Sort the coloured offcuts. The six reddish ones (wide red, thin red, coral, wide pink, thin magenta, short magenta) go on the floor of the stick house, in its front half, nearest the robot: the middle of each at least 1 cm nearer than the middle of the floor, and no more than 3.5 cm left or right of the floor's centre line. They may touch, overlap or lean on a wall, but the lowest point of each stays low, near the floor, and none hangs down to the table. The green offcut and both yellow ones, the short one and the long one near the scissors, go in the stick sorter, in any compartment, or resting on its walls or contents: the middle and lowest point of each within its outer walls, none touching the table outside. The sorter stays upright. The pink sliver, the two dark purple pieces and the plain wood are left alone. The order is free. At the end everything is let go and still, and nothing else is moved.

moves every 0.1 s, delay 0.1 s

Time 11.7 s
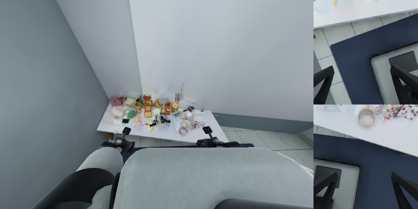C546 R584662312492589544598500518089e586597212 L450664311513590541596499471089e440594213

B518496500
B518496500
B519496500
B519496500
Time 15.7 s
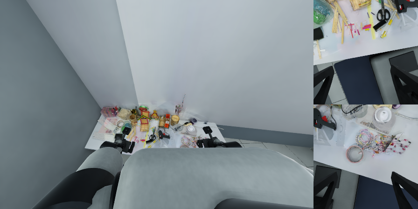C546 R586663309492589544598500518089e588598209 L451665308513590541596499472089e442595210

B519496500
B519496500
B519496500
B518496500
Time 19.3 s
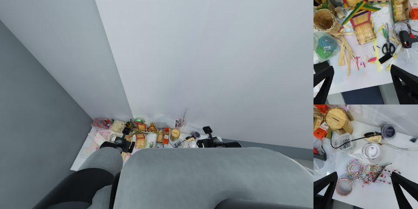C546 R582663312492589544598500518089e585597212 L448665310513590541596499472089e439595212

B509498500
hold
hold
hold
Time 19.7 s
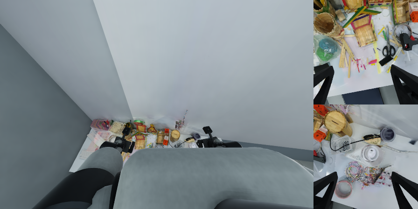C546 R587664310492589544599500517089e588599210 L452666309513590541596499471089e442596211

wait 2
R500507500e501506499 L500507500e500507500
R500514500e501513499 L500514500e500514500
R500519500e500519499 L500519500e500519500
R500521501e500521499 L500521500e500521500
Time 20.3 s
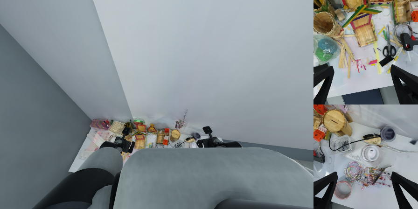C547 R583666310491589544598500519089e586601210 L448668307512590541596499472089e440598209

R501521500e500522499 L500522500e500522500
R501521500e500522499 L500522500e500522500
R500521500e500522499 L500522500e500522500
R500522500e500521500 L500521500e500521500
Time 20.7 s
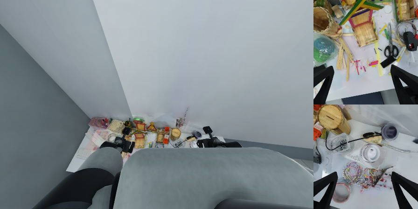C546 R587666312492589544598500518089e588600212 L452668311513590541596499471089e442598213

R500522500e500521500 L500521500e500521500
R500521500e500521499 L500522500e500521500
R500522500e500522499 L500522500e500522500
R500522500e500522499 L501522500e500522500
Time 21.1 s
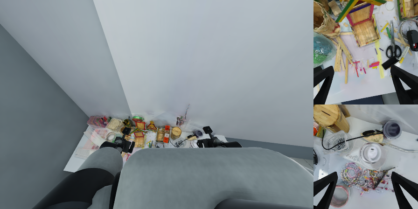C546 R584664311492589544598500518089e586599212 L449666311513590541596499471089e439596213

R500522501e500522499 L500522500e500522500
R500521500e500522499 L500522500e500522500
R500521500e500521499 L501522499e500522500
R500522500e500521499 L501521500e500521500
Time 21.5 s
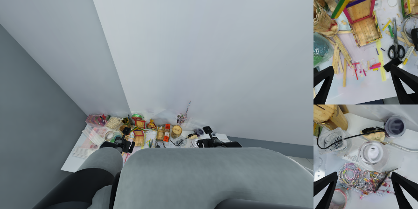C547 R582666308492589544599500517089e583601209 L447668308513590541596499471089e437598211

R500521500e500521499 L500521500e500521500
R500521500e500522499 L500522500e500522500
R500522500e500522499 L500522500e500522500
R500516500e500516499 L500516500e500516500
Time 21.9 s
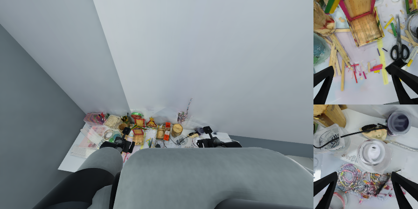C546 R584663311492589544599500517089e585597212 L449665311513590541596499471089e438594213

R500509500e500509499 L500510500e500509500
R499505500e500505499 L501505500e500505500
R500505500e500505499 L501504500e500505500
R500504501e500505499 L502504500e500505500
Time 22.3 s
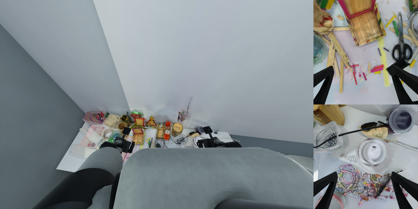C546 R584663309493589544599500517089e585598209 L448665309513590541596499471089e438595211

R499504501e501506499 L501504500e499506500
R498504501e501507499 L501504501e499507500
R498504501e500507499 L500505501e500507500
R499503501e500505499 L500504500e500505500
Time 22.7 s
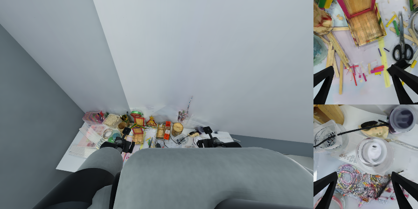C546 R587667313492590544598500517089e588600214 L452668313513590541596499471089e442598215

R499503501e500505499 L501503500e500505500
R500503501e501505499 L500504500e499505500
R499503501e501506499 L500505500e499506500
R499504500e501507499 L501504500e499507500
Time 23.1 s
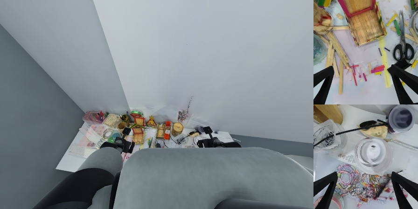C546 R587667313493590544598499517089e588601214 L451669312513590541596500471089e442598215

R498504501e500507499 L501505500e500507500
R499503501e500505499 L501503501e500505500
R499503500e500505499 L501503500e500505500
R500503500e501505499 L501503500e499506500
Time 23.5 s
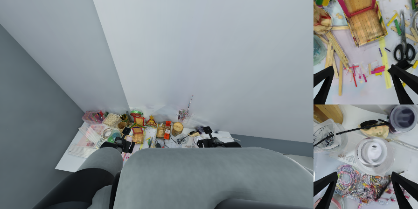C546 R587667311493589544599499517089e587601211 L451669311513590541595500470089e440599213

R499503500e501506499 L501504500e499506500
R498503500e500505499 L501504500e500505500
Re500503499 L501502500e500503500
Re500502499 Le500502500
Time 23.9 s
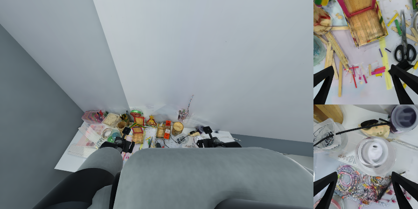C546 R586667311493589544599500517089e587601211 L451669311513590541595500470089e440599213

Re500501499 Le500502500
Re500501499 Le500502500
hold
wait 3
L497500495497499500460
